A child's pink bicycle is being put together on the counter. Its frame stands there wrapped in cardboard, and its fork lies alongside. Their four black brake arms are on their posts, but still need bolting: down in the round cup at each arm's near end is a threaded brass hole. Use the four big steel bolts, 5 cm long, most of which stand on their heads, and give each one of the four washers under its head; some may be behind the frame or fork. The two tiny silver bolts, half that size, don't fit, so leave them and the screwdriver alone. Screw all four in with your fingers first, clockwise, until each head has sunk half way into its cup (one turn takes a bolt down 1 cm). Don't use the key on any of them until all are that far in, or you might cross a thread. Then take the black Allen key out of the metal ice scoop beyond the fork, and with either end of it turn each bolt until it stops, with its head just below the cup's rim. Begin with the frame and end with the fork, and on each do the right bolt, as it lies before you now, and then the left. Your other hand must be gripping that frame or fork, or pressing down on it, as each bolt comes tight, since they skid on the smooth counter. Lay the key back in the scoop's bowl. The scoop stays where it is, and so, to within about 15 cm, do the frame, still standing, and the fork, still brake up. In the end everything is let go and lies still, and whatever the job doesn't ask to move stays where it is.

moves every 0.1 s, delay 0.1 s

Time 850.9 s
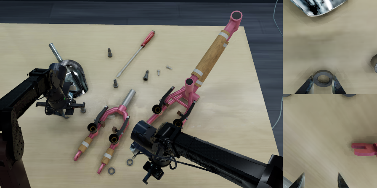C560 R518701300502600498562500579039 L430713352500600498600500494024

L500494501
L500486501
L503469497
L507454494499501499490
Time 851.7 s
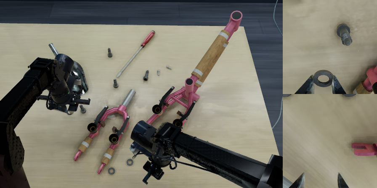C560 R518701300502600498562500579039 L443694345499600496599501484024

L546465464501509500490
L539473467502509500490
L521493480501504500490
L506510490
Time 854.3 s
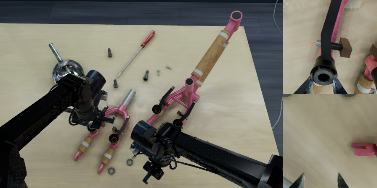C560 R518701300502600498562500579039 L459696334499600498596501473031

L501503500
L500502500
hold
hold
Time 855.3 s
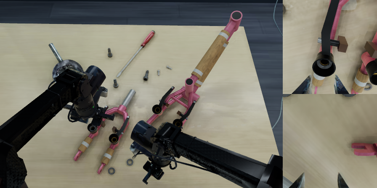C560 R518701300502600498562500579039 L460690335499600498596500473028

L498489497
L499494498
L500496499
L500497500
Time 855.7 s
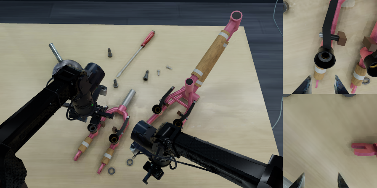C560 R518701300502600498562500579039 L460688334499600498596501473028

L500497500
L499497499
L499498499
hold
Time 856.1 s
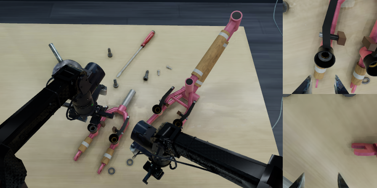C560 R518701300502600498562500579039 L460687334499600498596501473028

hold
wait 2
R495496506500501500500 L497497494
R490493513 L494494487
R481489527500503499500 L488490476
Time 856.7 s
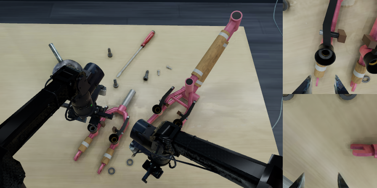C560 R515699303501600499562500578039 L459686332499600498596500473028

R476486537499505498500 L484488468
R475492543499505499500 L486490472
R479500543499505499500 L490494479
R488513525499503498500 L495499489
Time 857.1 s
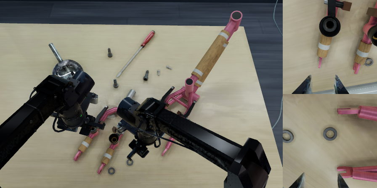C560 R505696319501600499567500574039 L454682322499600499596500473028

R496521507 L499501496
R500515498
R499508499
R498503500
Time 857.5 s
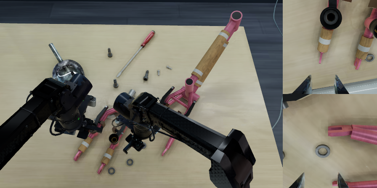C560 R505700321502600499568499573039 L453681321499600498596500473028

R499503500
R499503500
R499503499
R499502499
hold
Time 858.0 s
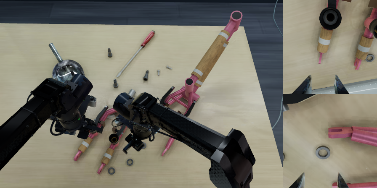C560 R504701321502600499568499573039 L453682321499600498596500473028

hold
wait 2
R500506500
R500513501
R500521501500500500495
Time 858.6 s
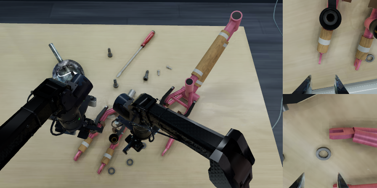C560 R504703321503600498568499573039 L453682321499600498596500473028

R499525502500500501495
R499521502
R498515503
R498511502
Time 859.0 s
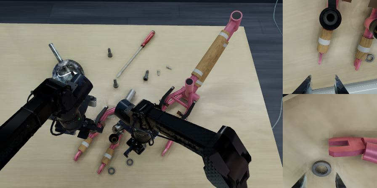C560 R504711321503600498568499573035 L453682321499600498596500473028

R499510501
R500506500
R500503501
R500503500500500500476
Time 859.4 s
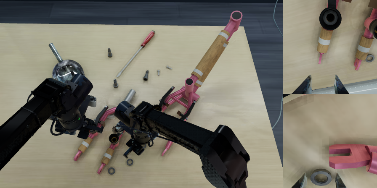C560 R504713321502600499568499573035 L453682321499600498596500473028

R500503501500500500476
R500500500499500500487
R500501499499500500488
R500501499499500500488
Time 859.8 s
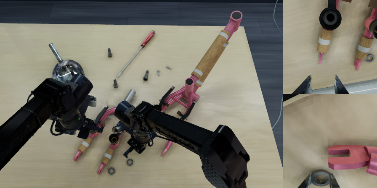C560 R504713321503600499568499573023 L453682321499600498596500473028

R500501499499500501488
R500493499
R500485500
R504469502501500499490
R508456503502500499490
R522447507507500495490 L503501498500506500500
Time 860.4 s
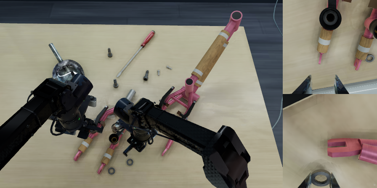C560 R504704322503600500568498573023 L453682321499600498596500473028

R535446511510500492490 L507503496500513500500
R547446512513501488490 L513506491500528500500
R551446511514501488490 L518509488500539500500
R550455509513501488490 L523511484500551500506
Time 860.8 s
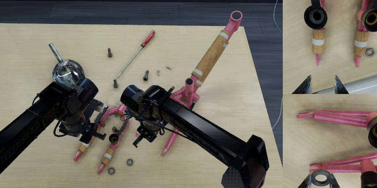C560 R519685327514598515567479571023 L458684317498600497584500446028

R546464508511500489490 L525511482501558499506
R531487507506500492490 L525512480501561499507
R518506506503500496490 L525512479501562499500
R506510503 L524512477501562499500
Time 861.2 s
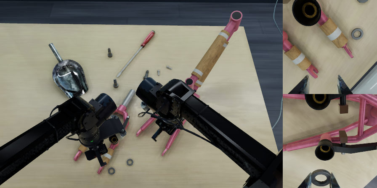C560 R531679329524594523565467569023 L468690309497600498526499403036

R501502503 L522513476501562499500
R501497502 L518517478501556499500
R502497501 L515521481500549499500
R502497501 L509522490500530499500
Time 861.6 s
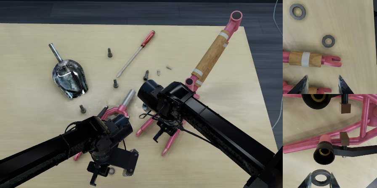C560 R531680330523594524565467568023 L474697300497600499457497410036

R501498501 L505521498501513499500
L502512501501504499500
L502504501
hold
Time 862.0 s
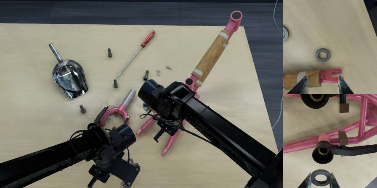C560 R531679330523594525565466568023 L476702299497600500448498415036

hold
hold
hold
R501507502 L501506500
R502514505 L501512500
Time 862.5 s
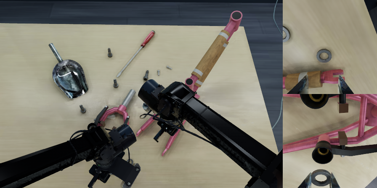C560 R531680330523594525565466568023 L476703299497600500447498415036

R503518506 L502520499
R503518506 L503524500
R502516505 L504520500500500499496
R502514504 L503515501
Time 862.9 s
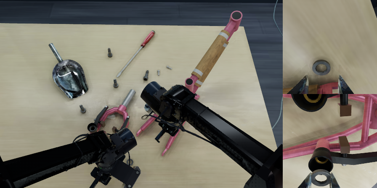C560 R533686332523594525565466568023 L476711299497600499447498415036

R500509502 L503511501
R500505501 L502511500
R499503500499499500514 L501506500
R500503499499499499506 L501504500
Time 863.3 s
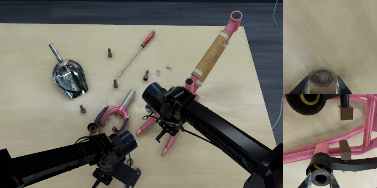C560 R533687333523594526565466568026 L476713299497600500447498415033

R500503499 L501504500
R500502499 L501504500
R499502499 L501504500
L501504500
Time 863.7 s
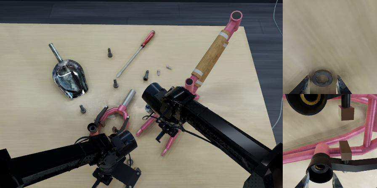C560 R533688333523594525565466568029 L476713299497600500447498415033

L501504500
L501504500500500499477
L501504500500500499477
L500504499499500500487
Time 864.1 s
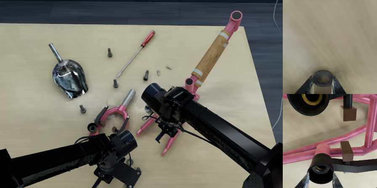C560 R533688332523594525564466568029 L476713299498600501447499415023

L500504499499499500487
L500504499499499500488
L500504499
R499493499 L500504499
